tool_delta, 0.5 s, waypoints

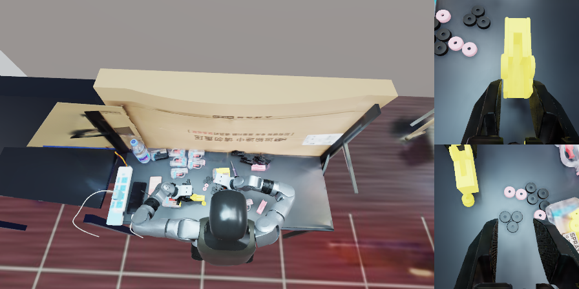R 18 1052 312, -63 76 15, 23 0 97, 32. L -110 1101 269, 66 75 -5, -4 -3 -100, 23. Camera 1152, 1 89 46, 100 -1 0

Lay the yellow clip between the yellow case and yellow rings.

R498505506492499511499 L478512494501500500489
